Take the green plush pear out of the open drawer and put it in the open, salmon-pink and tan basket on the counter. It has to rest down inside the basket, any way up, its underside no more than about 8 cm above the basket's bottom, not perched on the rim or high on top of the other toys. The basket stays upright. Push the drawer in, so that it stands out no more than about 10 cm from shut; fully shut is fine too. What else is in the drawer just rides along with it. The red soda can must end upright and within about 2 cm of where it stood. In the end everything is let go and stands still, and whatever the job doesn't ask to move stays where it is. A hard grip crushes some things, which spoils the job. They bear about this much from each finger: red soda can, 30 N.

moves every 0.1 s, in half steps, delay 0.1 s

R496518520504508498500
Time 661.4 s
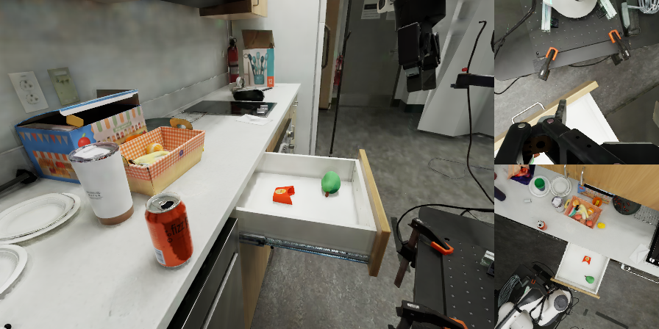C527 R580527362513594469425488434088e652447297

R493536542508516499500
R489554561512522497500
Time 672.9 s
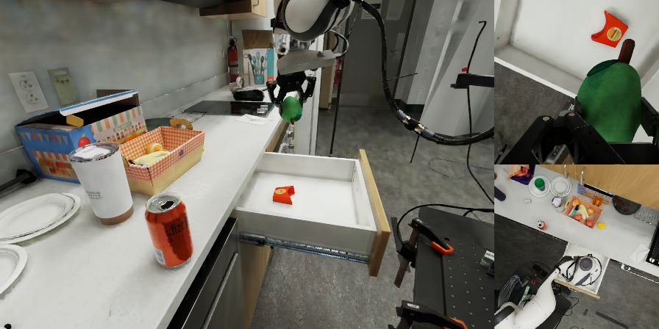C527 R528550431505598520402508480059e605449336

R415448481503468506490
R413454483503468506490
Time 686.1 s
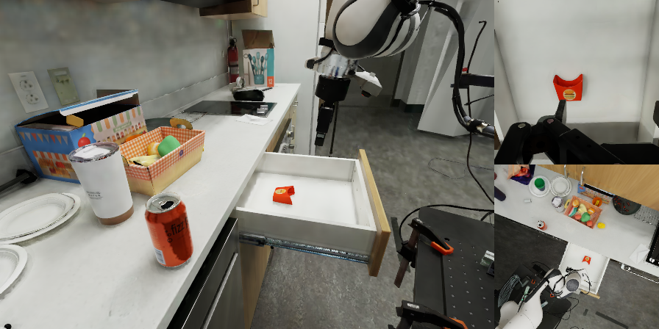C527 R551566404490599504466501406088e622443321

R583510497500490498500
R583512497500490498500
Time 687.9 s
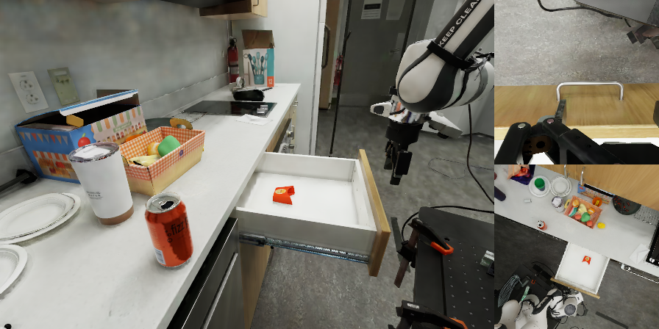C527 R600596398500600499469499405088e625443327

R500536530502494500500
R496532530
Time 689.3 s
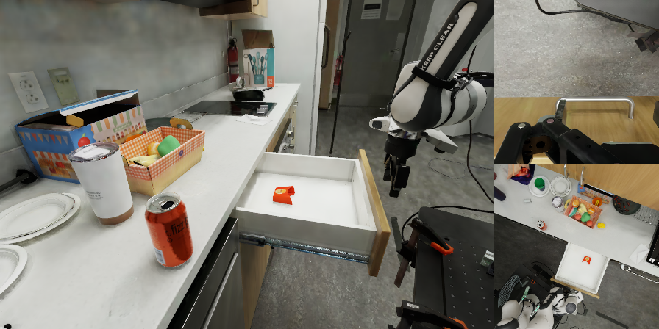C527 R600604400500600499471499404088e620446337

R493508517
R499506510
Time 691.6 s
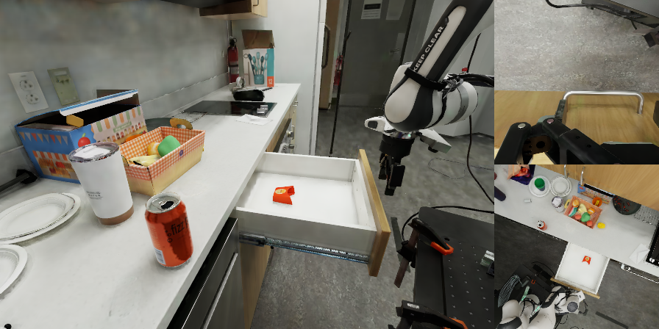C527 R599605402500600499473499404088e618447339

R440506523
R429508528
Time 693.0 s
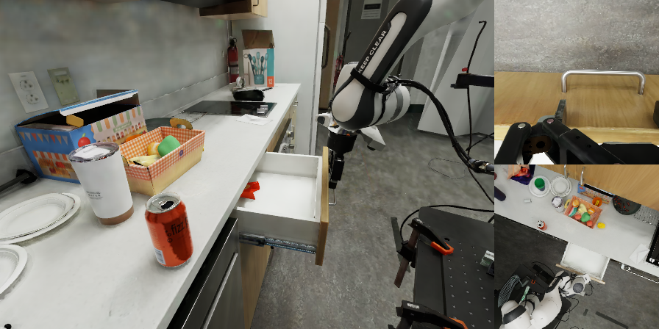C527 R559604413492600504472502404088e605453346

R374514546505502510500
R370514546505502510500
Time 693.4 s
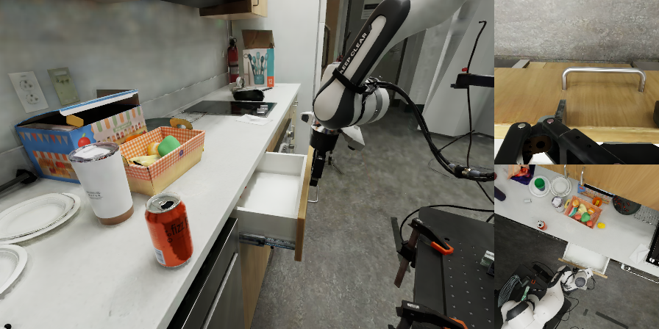C527 R545604417487599506472502404088e601457350

R368516547507500513500
R368516547507502513500
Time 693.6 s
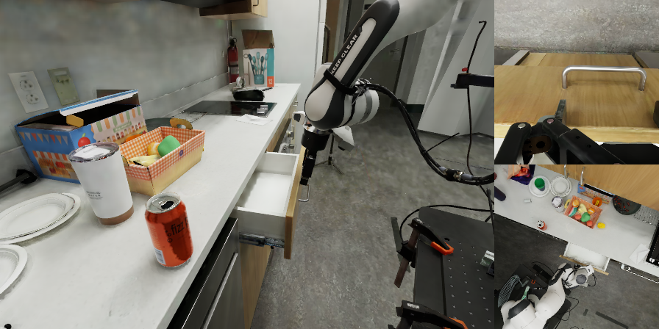C527 R539604419485599507472502404088e598459351

R366516547507502515500
R370516546509502515500
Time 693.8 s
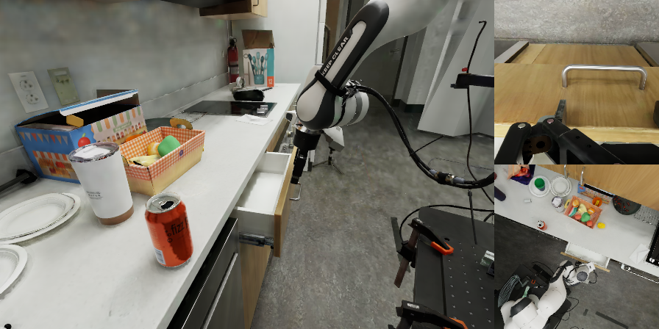C527 R532603421482598508472503404088e596461353

R372516544509502513500
R386516539507502511500
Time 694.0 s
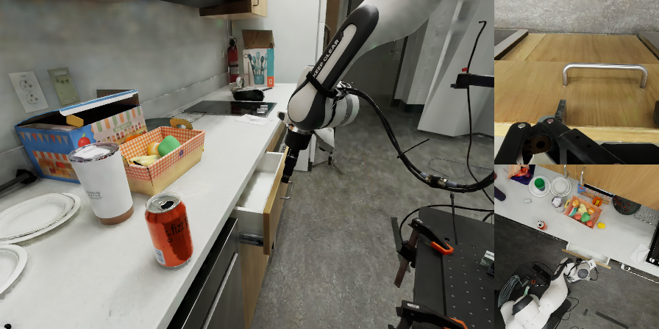C527 R525603424479597510472503404088e594463354

R399516536505502510500
R438508525503502508500
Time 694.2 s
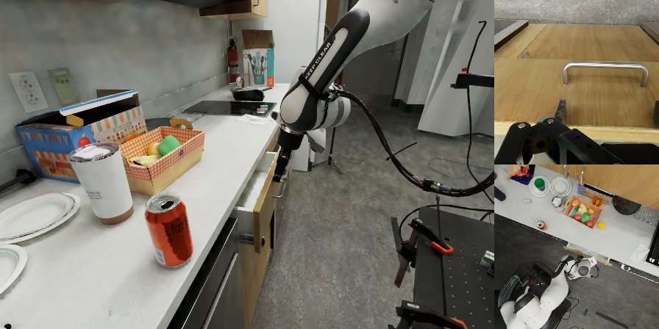C527 R519603425477597511472504404088e592465355

R471500514503502506500
R510488503
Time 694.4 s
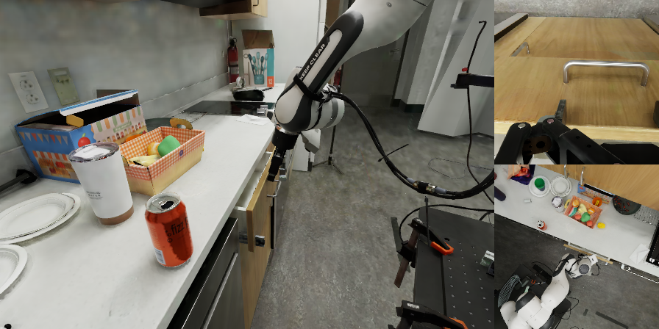C527 R516603426476596511472504404088e591466356

R537476493
R557464485
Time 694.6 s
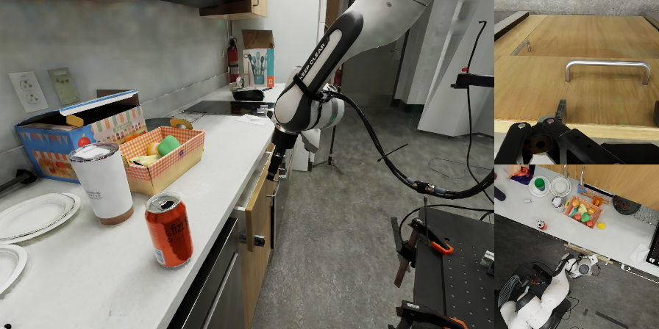C527 R517602427475596512471505404088e592465355

R572456474
R579452468
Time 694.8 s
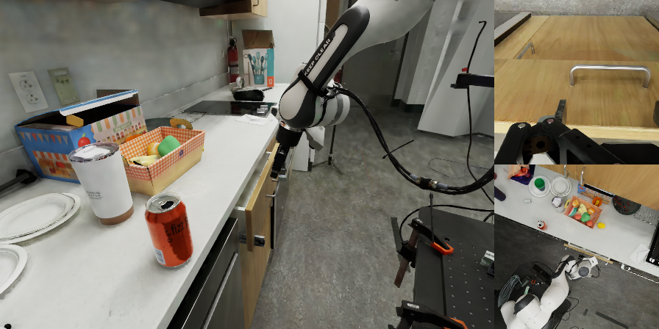C527 R522599427475596513470505405088e595462354

R581450465
R559466469
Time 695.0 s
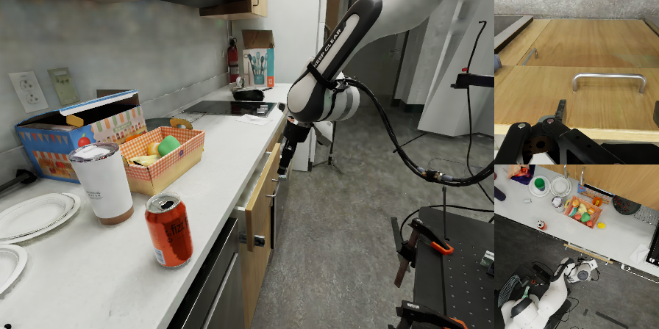C527 R528595425474596513470505405088e599459352

R536480475
R516494479
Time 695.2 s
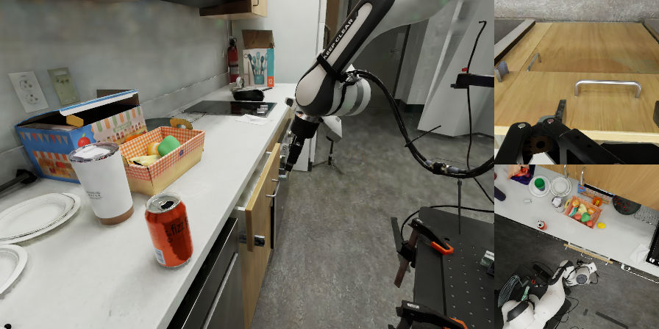C527 R532593424474596513470505405088e602456349

R503504484
R501508490
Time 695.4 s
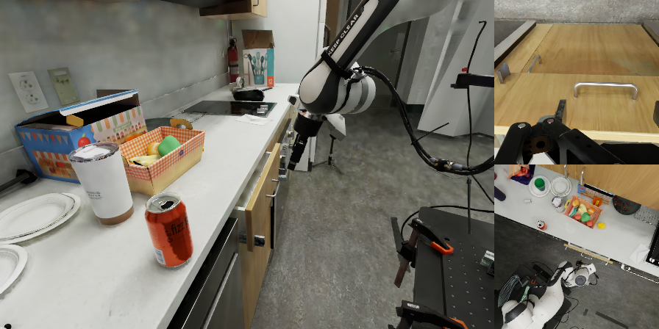C527 R532592423475596513470505405088e603455348

R500508494
R500506496
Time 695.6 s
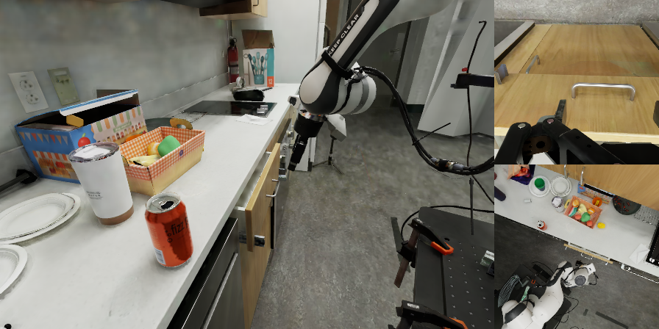C527 R532592422475596513471505405088e603455348

R498504498
hold
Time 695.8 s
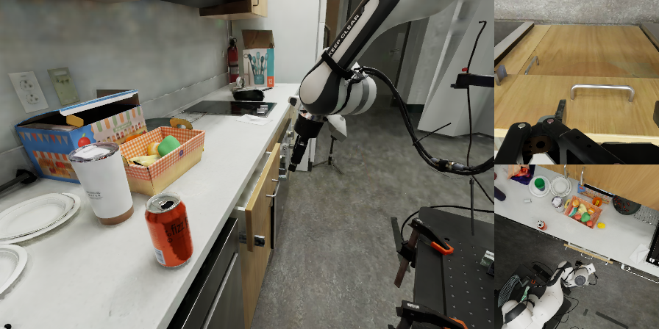C527 R533593422475596512471505404088e603455348

hold
hold
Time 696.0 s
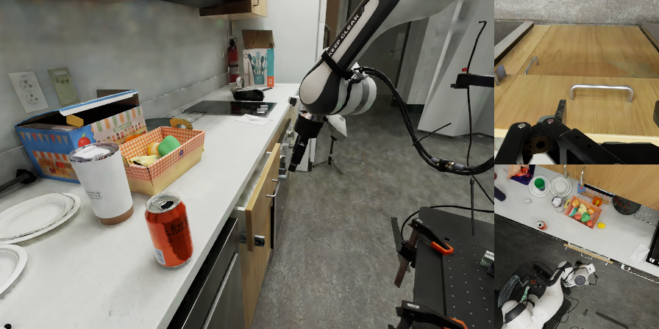C527 R532593422475596512471505404088e603455348

hold
hold
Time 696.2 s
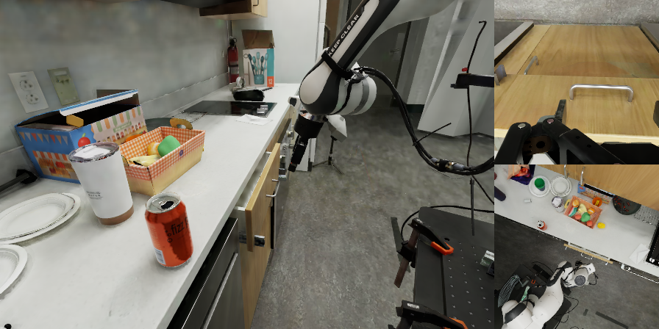C527 R532593422475596512471505404088e603455348

hold
hold
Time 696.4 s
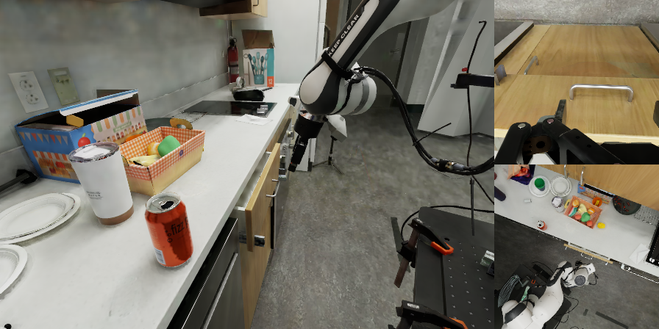C527 R532593422475596512471505404088e603455348

hold
hold
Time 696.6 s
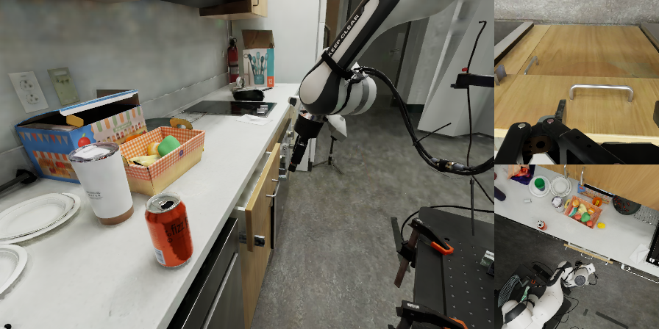C527 R532593422475596512471505404088e603455348

hold
hold
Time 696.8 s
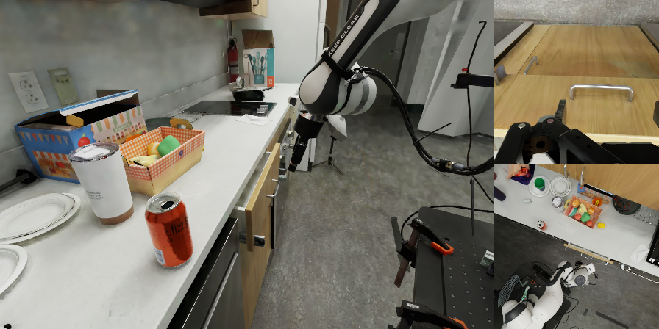C527 R532593422475596512471505404088e603455348

hold
hold
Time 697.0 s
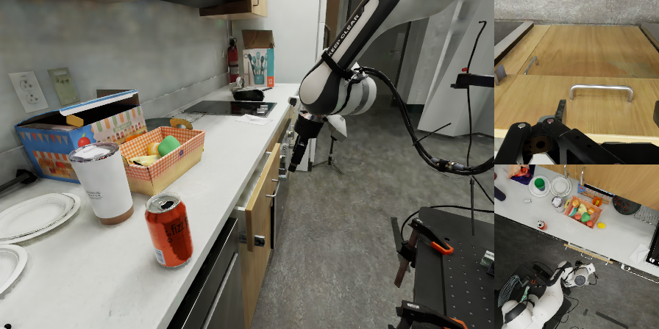C527 R532593422475596512471505404088e603455348

hold
hold
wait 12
done
